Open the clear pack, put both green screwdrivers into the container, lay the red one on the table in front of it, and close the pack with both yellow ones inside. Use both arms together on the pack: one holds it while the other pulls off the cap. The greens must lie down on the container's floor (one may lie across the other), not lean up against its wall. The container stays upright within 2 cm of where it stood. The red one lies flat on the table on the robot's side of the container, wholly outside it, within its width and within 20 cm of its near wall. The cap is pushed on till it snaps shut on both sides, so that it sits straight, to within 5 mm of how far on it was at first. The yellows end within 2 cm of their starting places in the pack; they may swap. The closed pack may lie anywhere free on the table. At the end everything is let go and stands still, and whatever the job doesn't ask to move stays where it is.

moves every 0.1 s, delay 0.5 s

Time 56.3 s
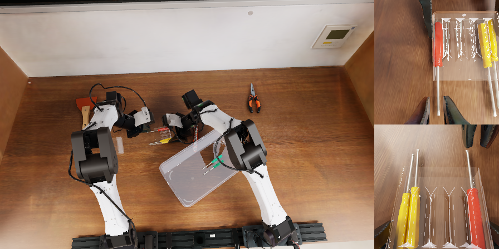C564 R479732350426564480475502597075 L461727354560579513523498403013

L500514499
L500514498
L500510499
L500509500
L500506500
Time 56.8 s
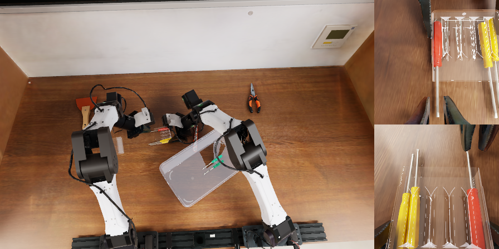C564 R479732350426564480475502597075 L461728354560579514523499403013

L500505499
L500505498498500501486
L500505498498500501486
L499505498
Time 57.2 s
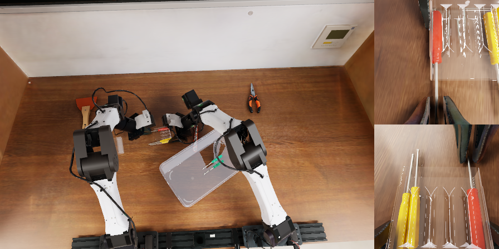C564 R479732350426564480475502597075 L461732354560579513523498403013

L498505498
L498505498
L491493503503501502499
L483481508507502503499
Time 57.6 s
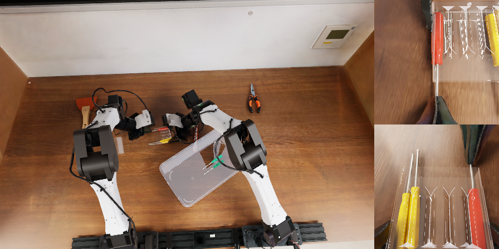C564 R479732350426564480475502597075 L461732355561578514523499403001

L472485504506503503499
L462490502506502503499
L458491500506502502499
L457490497504501502499
L468479490503500501499
L479468483502499501499
L505449478
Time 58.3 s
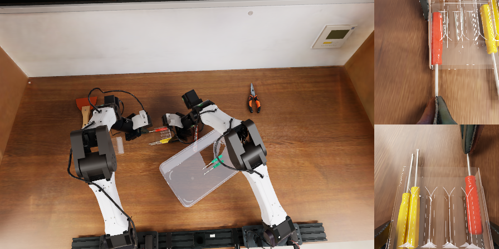C564 R479732351426564480475501597075 L457731353560579513523499403001

L525429475505502502499
L534417472506500502499
L540419468504499502499
L541436459502496503499
